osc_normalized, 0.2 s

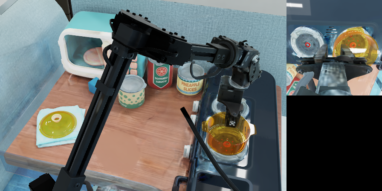R 352 -201 82, 1 1 -100, -100 -9 -1, 29. Camera -206 -194 626, 70 24 -68, 32 -95 0

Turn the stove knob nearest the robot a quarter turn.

[-0.003, 0.022, 0.106, 0.005, 0.015, -0.004, 0.01]
